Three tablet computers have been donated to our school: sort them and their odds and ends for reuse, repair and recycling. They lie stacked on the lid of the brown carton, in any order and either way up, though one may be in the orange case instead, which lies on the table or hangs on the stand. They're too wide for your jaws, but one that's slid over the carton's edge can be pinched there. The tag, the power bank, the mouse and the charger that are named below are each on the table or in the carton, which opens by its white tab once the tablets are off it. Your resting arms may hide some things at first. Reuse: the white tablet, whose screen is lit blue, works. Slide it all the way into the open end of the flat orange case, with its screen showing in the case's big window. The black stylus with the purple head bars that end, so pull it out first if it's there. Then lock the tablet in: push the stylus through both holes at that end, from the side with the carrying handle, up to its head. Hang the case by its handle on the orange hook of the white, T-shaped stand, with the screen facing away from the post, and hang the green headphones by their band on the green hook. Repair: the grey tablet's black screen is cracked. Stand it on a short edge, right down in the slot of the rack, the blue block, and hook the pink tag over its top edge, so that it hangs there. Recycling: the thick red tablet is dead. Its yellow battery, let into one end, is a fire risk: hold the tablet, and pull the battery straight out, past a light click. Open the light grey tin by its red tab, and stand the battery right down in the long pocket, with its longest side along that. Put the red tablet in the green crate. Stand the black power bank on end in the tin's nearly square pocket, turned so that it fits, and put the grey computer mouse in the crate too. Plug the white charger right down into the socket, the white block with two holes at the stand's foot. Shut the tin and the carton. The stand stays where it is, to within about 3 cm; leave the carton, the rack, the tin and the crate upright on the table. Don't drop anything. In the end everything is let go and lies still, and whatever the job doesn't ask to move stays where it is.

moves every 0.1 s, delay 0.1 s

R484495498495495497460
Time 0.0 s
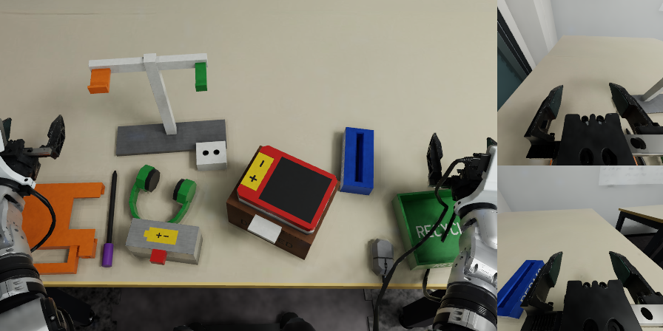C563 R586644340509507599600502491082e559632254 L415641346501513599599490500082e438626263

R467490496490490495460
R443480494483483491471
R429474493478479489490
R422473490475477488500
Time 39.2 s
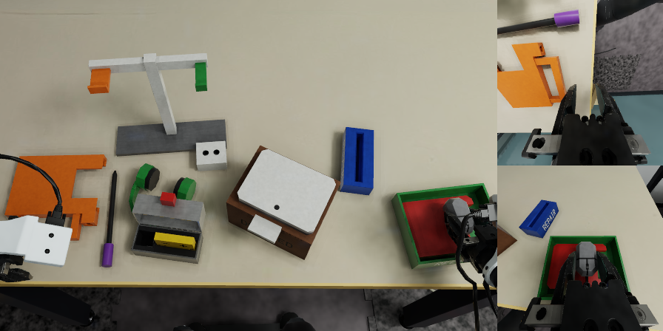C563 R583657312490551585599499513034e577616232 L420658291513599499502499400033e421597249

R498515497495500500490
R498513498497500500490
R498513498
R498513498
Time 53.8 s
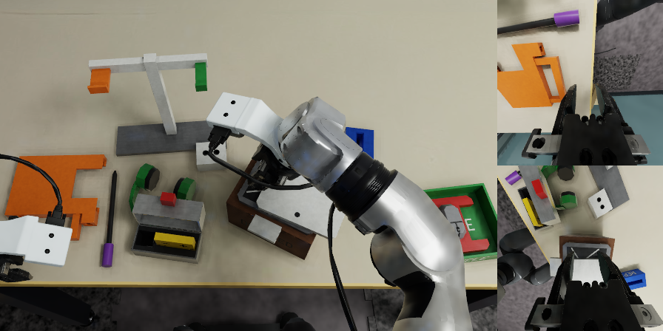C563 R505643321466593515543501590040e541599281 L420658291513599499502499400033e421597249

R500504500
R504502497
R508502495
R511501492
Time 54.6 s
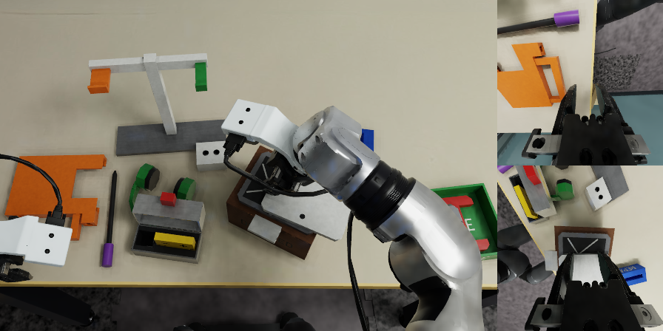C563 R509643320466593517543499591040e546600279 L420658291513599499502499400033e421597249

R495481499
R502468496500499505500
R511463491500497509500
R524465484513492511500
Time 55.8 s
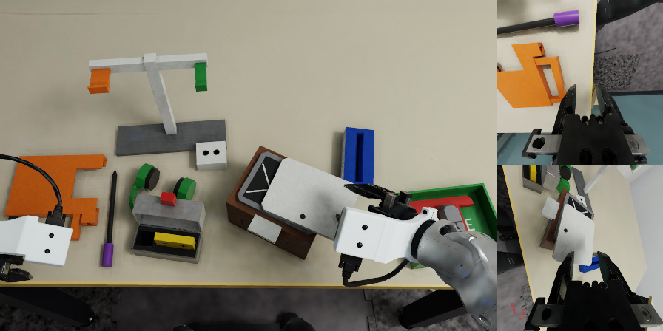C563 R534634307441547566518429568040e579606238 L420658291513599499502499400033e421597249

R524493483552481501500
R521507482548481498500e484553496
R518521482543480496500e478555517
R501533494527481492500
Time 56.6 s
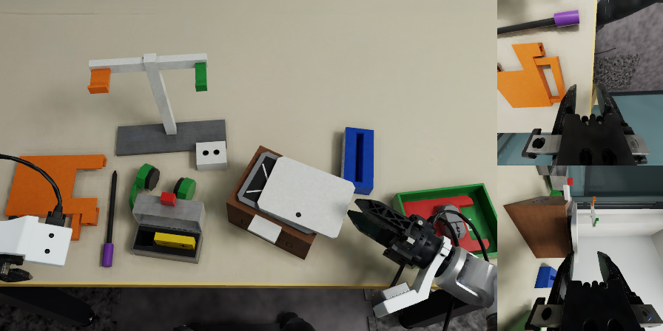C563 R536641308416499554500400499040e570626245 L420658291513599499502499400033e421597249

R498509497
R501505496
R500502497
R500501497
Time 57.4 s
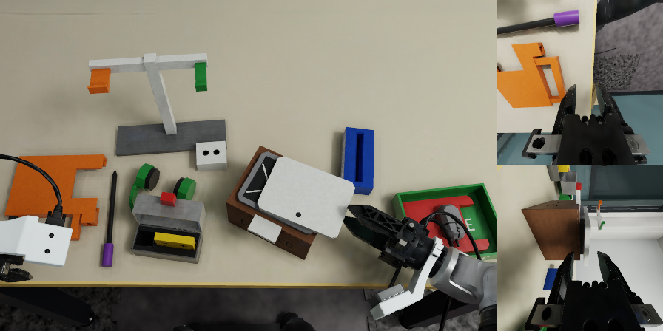C563 R536644307415501553499400501040e569626247 L420658291513599499502499400033e421597249

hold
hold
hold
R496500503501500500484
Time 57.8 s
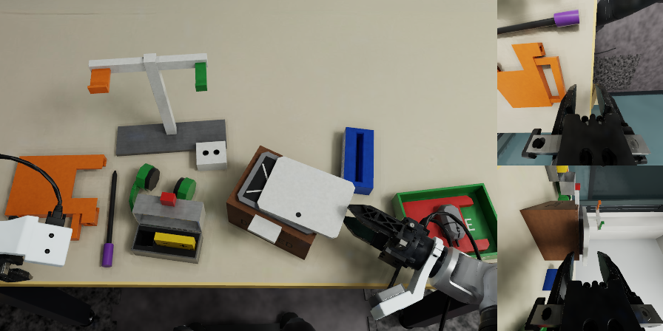C563 R536644307415501553500400501040e569626247 L420658291513599499502499400033e421597249

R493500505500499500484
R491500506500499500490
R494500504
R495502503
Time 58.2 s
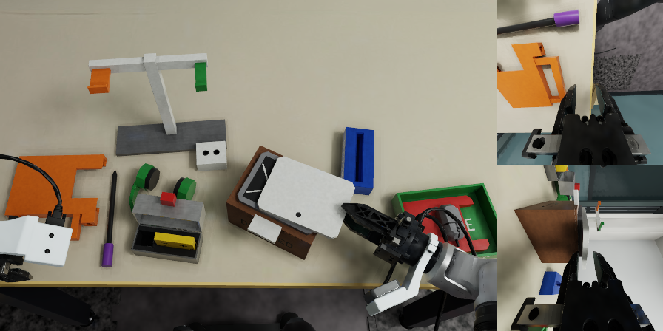C563 R534644308415500552500400500024e568627248 L420658291513599499502499400033e421597249

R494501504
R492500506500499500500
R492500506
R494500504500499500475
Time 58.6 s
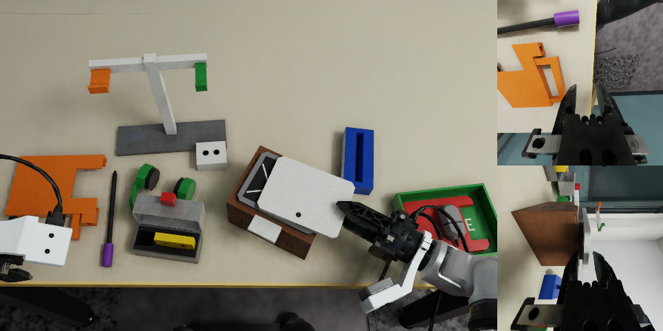C563 R531643310414500551500400500024e568627249 L420658291513599499502499400033e421597249

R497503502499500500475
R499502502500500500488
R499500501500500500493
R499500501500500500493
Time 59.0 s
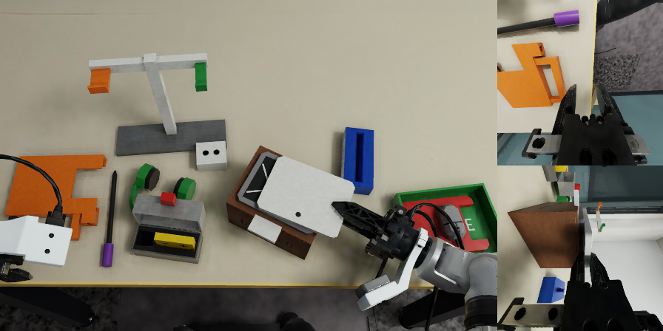C563 R531644310414500551500400500008e567627249 L420658291513599499502499400033e421597249

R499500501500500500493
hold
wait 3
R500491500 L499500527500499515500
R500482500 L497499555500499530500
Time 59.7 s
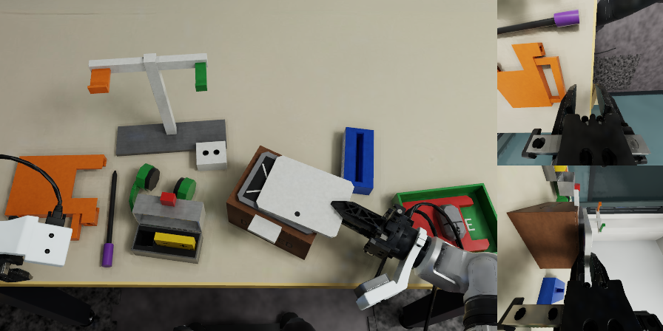C563 R531644310414501551500400501008e567627249 L420658293510600499502499400033e422597252

R500474500 L494499546500499526500
R500469500 L486498518500496515500
R500476500502499502493 L486497500500496505500
R500486500502499502493 L495498500
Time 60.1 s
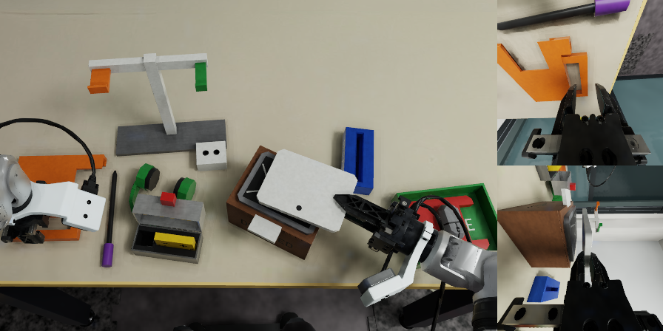C563 R531637310414502551498400502008e568626248 L420659305488599499501499400033e427600262

R500493500 L496498500
R500495500 L498498500
R501496500 L498499500
R501495500
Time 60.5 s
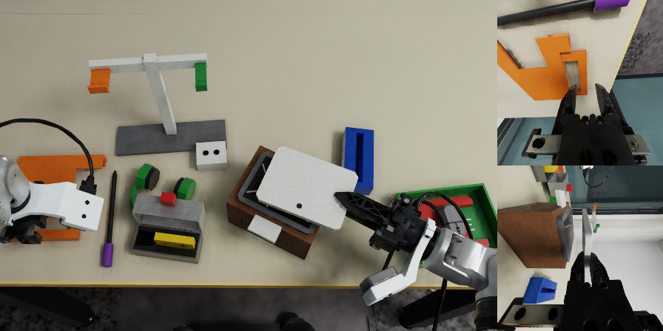C563 R531636310414502551498400501008e569626248 L419659304487599498502498400033e427600262

R501496500
R500497500
hold
hold
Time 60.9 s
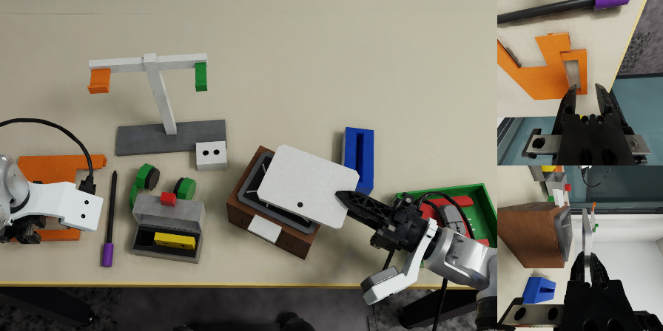C563 R531635310414501551500400501008e569626248 L419658304487599498502499400033e427599262

hold
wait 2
L499507501501500500500
L498513502
L499512502
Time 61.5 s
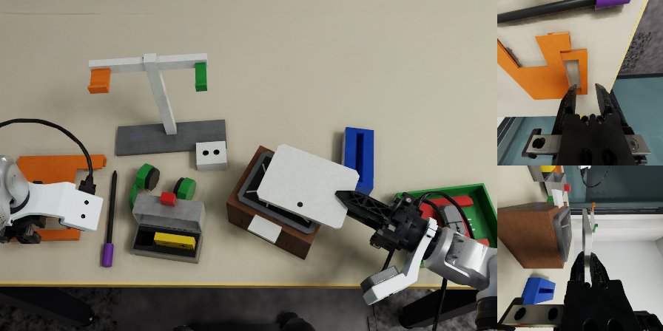C563 R531635310414500551500400500008e569626248 L419660305487599499502500400033e427600262

L500512501500500499495
L499513499500499500495
L499514499
L500509499
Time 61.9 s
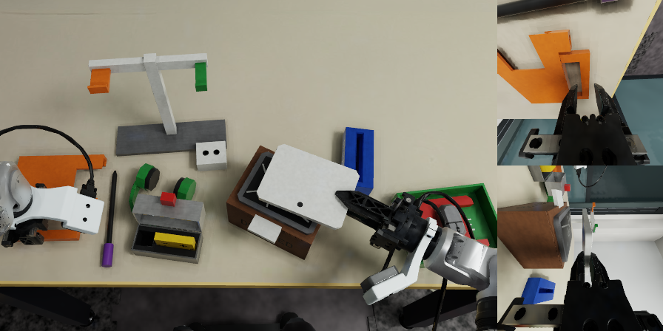C563 R531635310414500551500400500008e569626248 L418664305487599500503500400029e428602263

L500508499
L500509499
L500511498
L500511498
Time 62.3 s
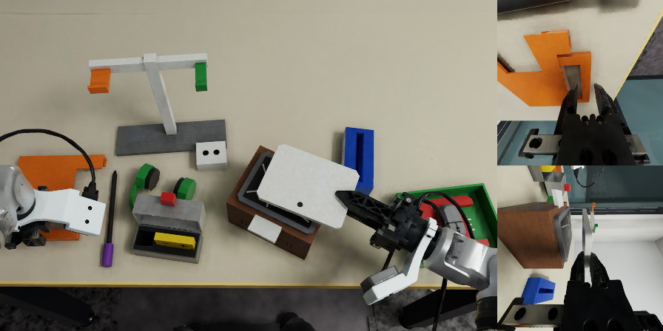C563 R531635310414500551500400500008e569626248 L418666305487599500503501400029e428603263

L500509498
L501506499
L501504499
L501504498499500499471
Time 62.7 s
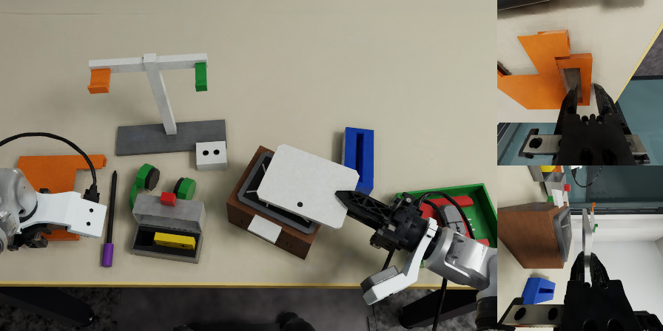C563 R531635310414500551500400500008e569626248 L417667305486599500503501400029e429604263

L501503498499500499471
L501503498499500499484
L501503498499500499486
L501503499499500499486
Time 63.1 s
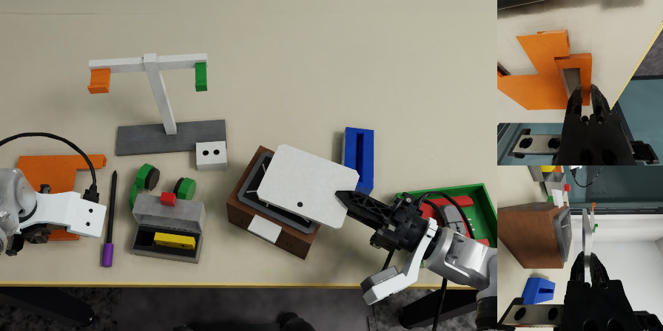C563 R531635310414500551500400500008e569626248 L417667305487599500503500400015e429604263

L501503499500500500486
L501503499
L502503498
L501503498
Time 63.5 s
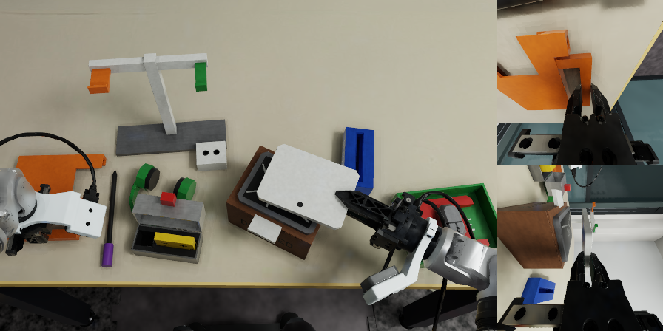C563 R531635310414500551500400500008e569626248 L417667305487599500503501400015e429604263

L501503498
L501502498
L502502498
L501503498
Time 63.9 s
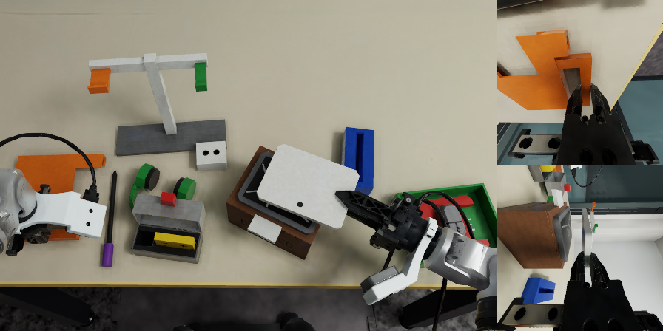C563 R531635310414500551500400500008e569626248 L417667305486599501503501400015e428604263

L501502498
L501493499
L501484498
L501476499
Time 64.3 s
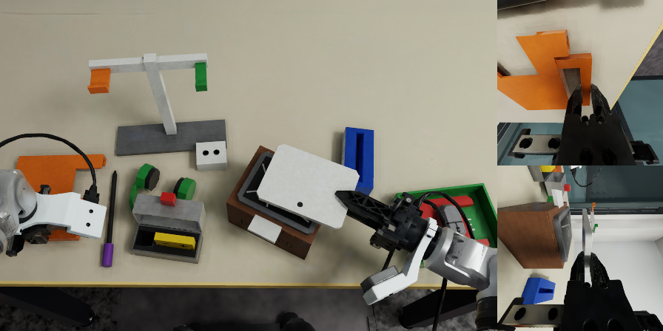C563 R531635310414500551500400500008e569626248 L418667304487599499502499400015e428603263

L499470503
L500470503
L500470503
L501479503
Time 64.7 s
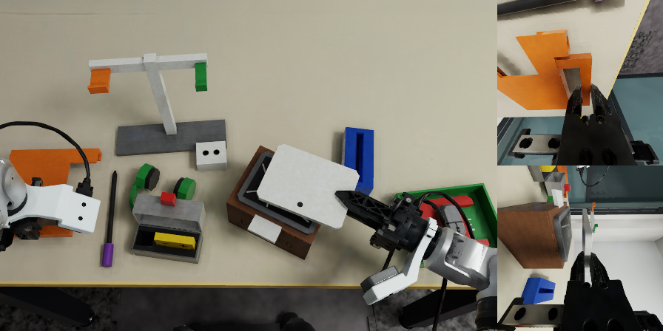C563 R531635310414500551500400500008e569626248 L417657304487599498502499400015e427599261

L501487503
L501493503
L500494504
L500494505
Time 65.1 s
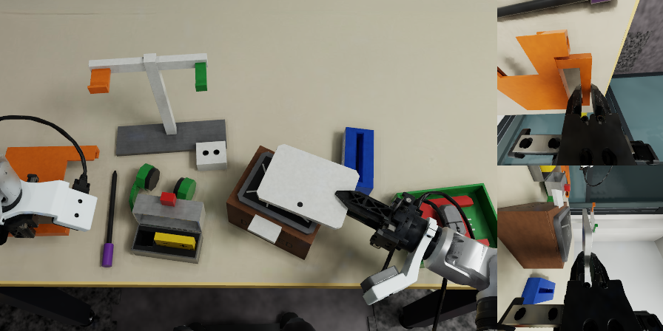C563 R531635310414500551500400500008e569626248 L418656304487599498502498400015e426598261

L500494505
L500495504
L500497502
L500498501
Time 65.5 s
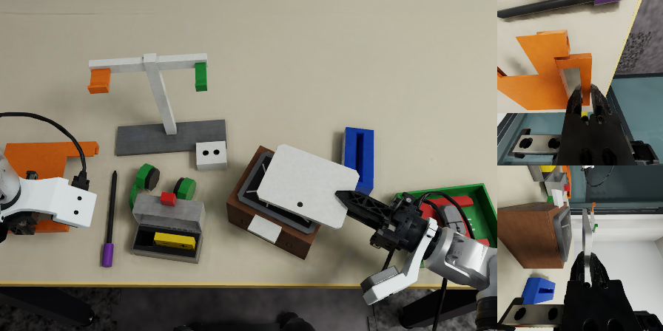C563 R531635310414500551500400500008e569626248 L418655305487599500503500400015e426598261

hold
hold
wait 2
R496491498507501496493 L509488497502503499490
R492483497513502491493 L518475494505505498490
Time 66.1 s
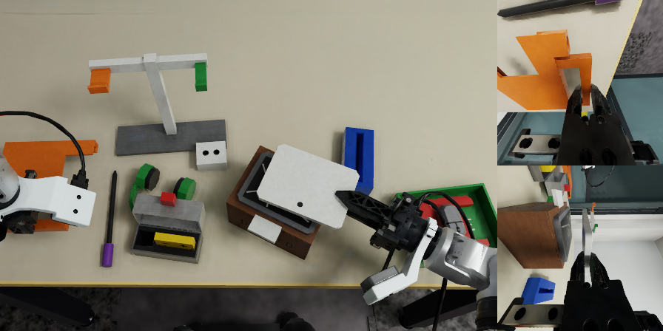C563 R531635310414501551498400499008e569626247 L418654305487599501502501400015e426596259

R486468495523502485493 L531459490509508497490
R482458496530503482493 L541451487510510497490
R480453495533503480493 L549448484512511496490
R480455495534504478493 L553450483513511495490
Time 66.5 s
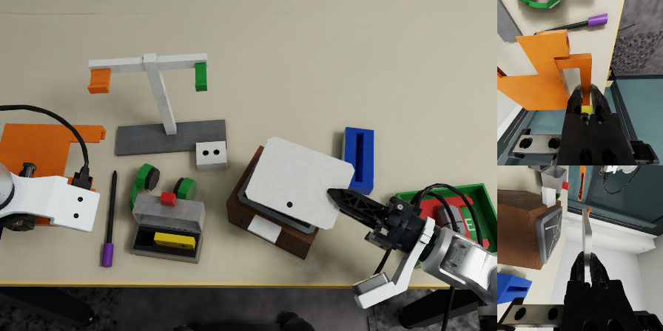C563 R525623307415501552480407470008e570627243 L429636302490598515494515401015e423589251

R479460497531504480493 L559459480514509493490
R479464500529504481493 L564466478516507491490
R482479505518504488493 L569481485520507488490
R486491508509503494493 L571491494523508486490
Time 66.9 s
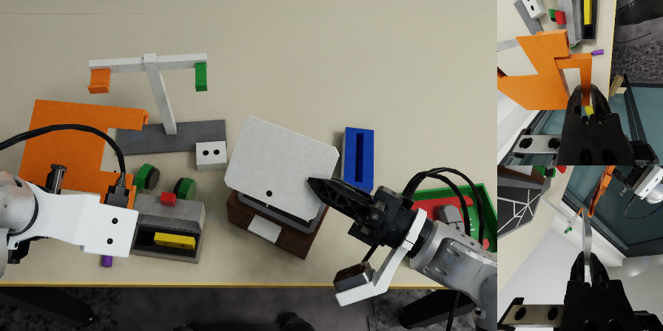C563 R516610306416501555462428442008e570627244 L453622296505591540486540410015e422586248

R493502508501503499493 L553511521523513488490
R497504505 L536524543523517491490
R500503504 L518527552519516494490
R500502503 L514520550518516496490
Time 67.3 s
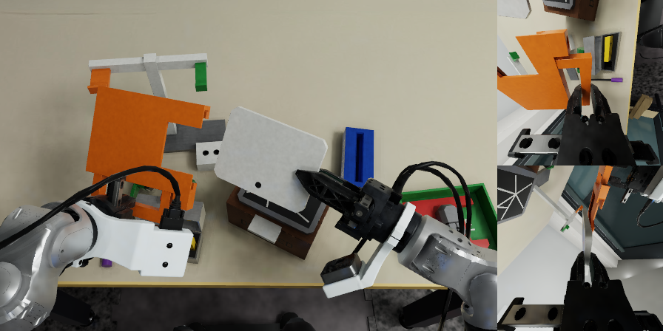C563 R515610307417501555461428442008e569627245 L465629306521580556479560423015e423589251

R500502503 L507513535513511498490
R501501503 L504510523509508499490
R501501502 L503505511505504500490
L503503505502502500490
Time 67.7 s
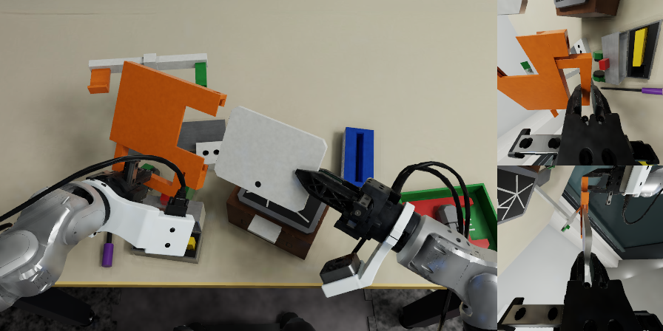C563 R515611307417501556460428443008e569627246 L466633316528573563473569433015e423593254

L502502502
L501502501
L502502501
L502501501
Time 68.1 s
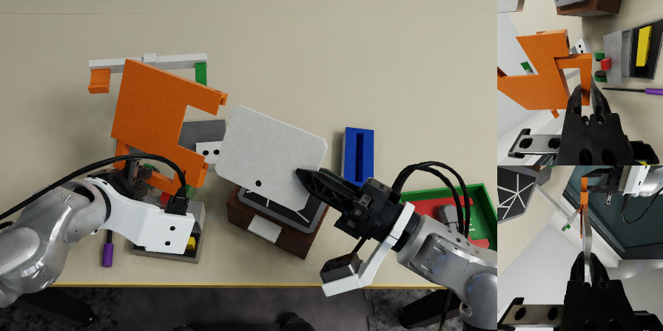C563 R515611308417501556460429443008e569628246 L466633316528573563472569433015e423593255

hold
hold
hold
hold
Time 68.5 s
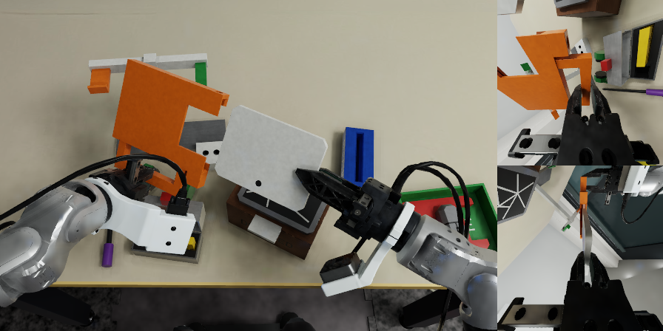C563 R515611308417501556460429443008e569628246 L467633316528573563472569433015e423593255

hold
R497501502
R495502503499499499493
R494503504
R494504504497499499493
R496504503
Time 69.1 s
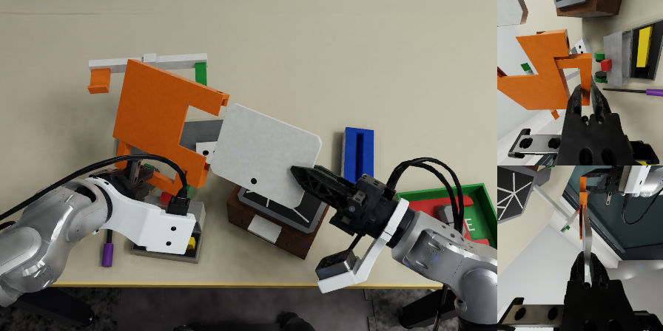C563 R513611309417502556460429443008e568628247 L467633316528573563472569433015e423593255

R498502501
hold
hold
hold
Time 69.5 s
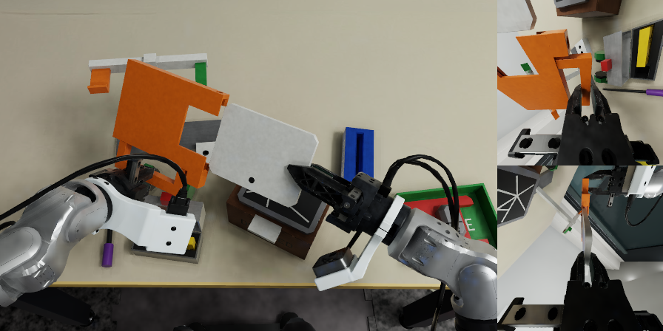C563 R513612309417504556459428444008e568627248 L467633316528573563472569433015e423593255

hold
hold
hold
hold
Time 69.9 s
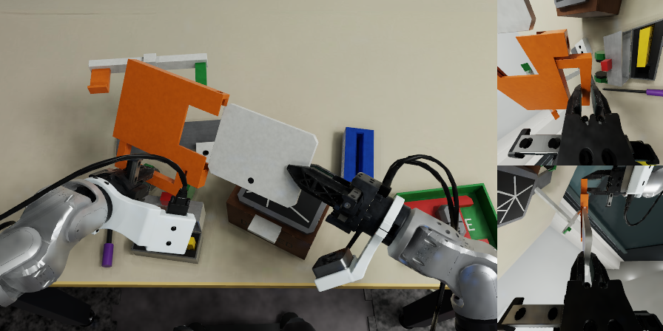C563 R513612309417503555460428444008e568628248 L467633316528572563472569433015e423593255

hold
R499501501
R497501502
R496501502
R496501503
R495501504
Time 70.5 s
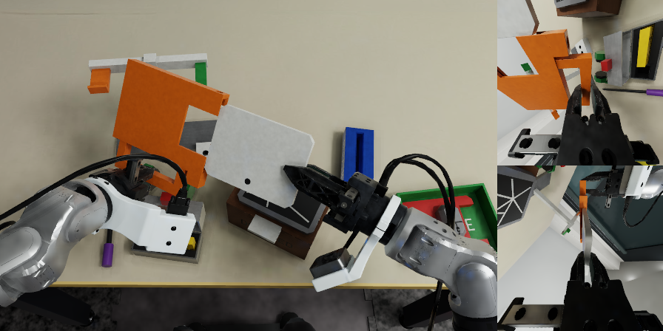C563 R511612309416503555460427444008e567628249 L467633316528572563472569433015e423593255

R494501505
R495500504
R494500504 L501501499
R494500504
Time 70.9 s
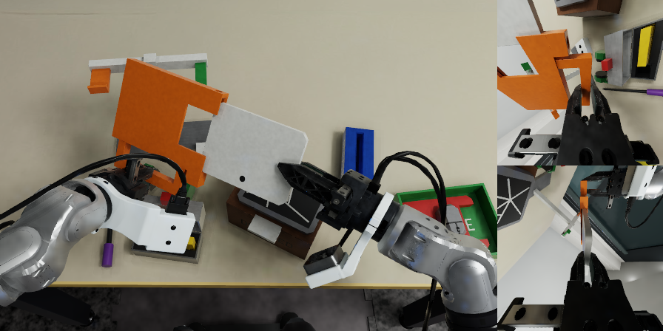C563 R510612311417504555460427444008e566628250 L466633317528572563472569433015e423593255

R494501503
R494501503
R493501503
R494501503
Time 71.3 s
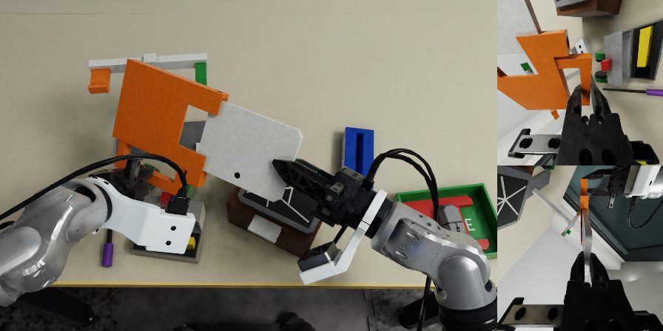C563 R508612312417504555460427444008e565629251 L467633317528572563472569433015e423593255

R496500501
R498500500
hold
hold
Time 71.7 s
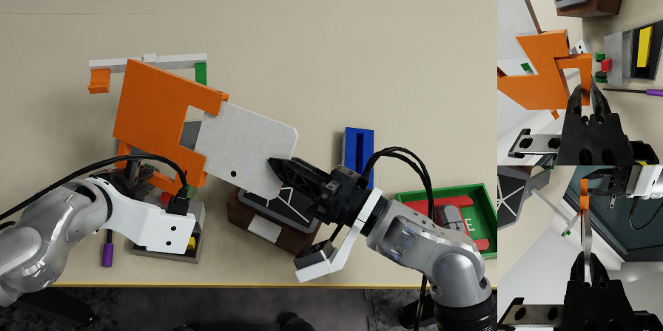C563 R507612312417503555460427444008e564629253 L467633317528572563472569433015e423593255

R489501505
R480502511502500500493
R474503514
R474504515
R474504515
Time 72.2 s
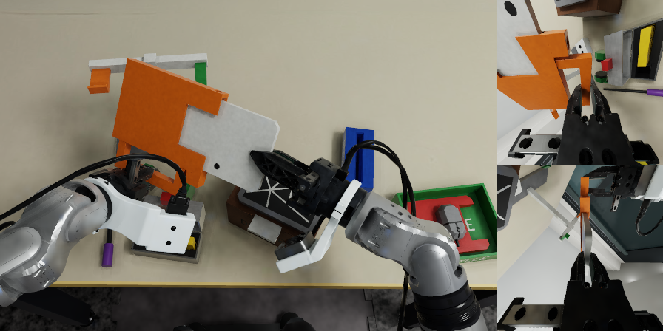C563 R500613316417503556460428444008e559630257 L466633317528572563472569433015e423593255

R474504515
R474504515
R475504515
R483503510
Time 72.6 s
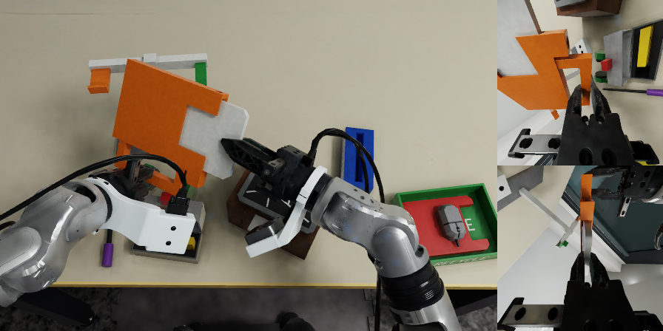C563 R491615321417503555460428444008e553630262 L466633317528572563472569433015e423593255

R485502509
R486501508
R485502509
R489501507
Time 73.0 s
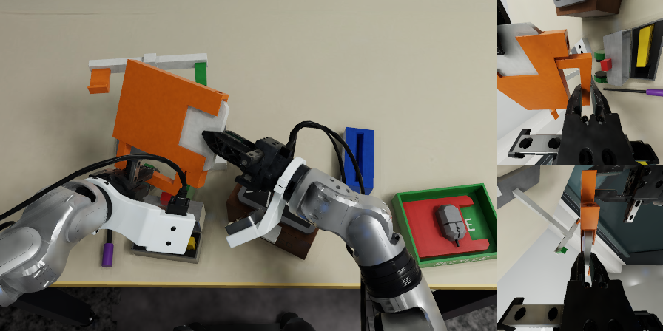C563 R485615324417503555460427444008e548630265 L466633316528573563472569433015e423593255

R491501506
R492500505
R492500504
R493500504
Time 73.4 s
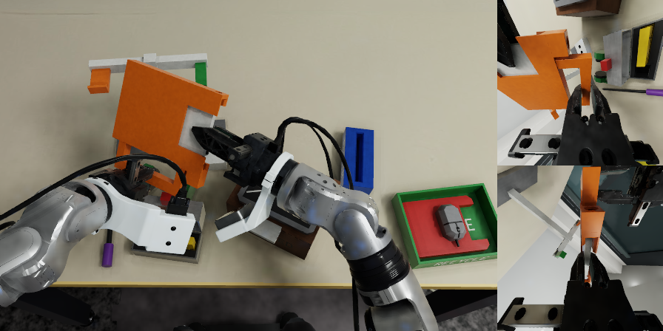C563 R483616326417503555460427444008e546629267 L466633316528573563472569433015e423593255

R492500504
R492500504
R495500503
R497500502
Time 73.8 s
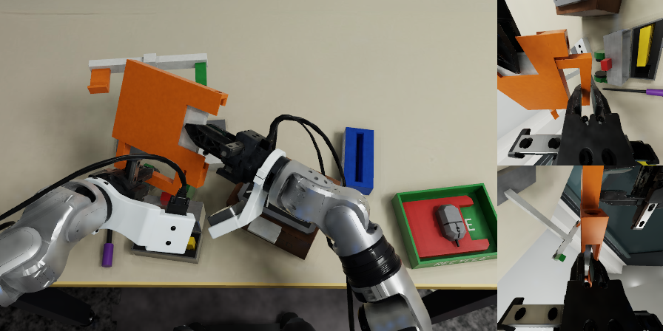C563 R481616327417503555460427444008e544629268 L466633317527573563473569433015e423593255

R498499501
L502499499
L502499499
hold
L502499499
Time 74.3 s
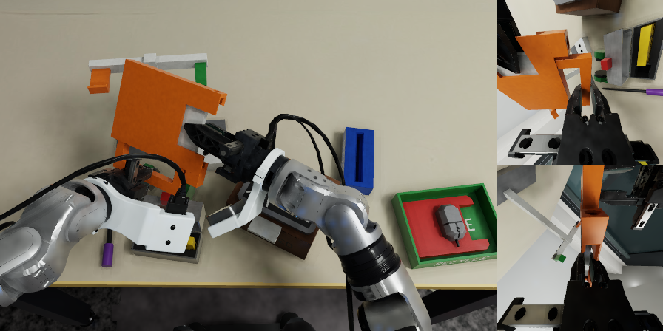C563 R480616327417503555460428444008e544629268 L466633317527573563473569433015e423593255

L502499499
L502499499
L502499499
R500499500500500500529 L502500499
R500499500501500500529 L502500499
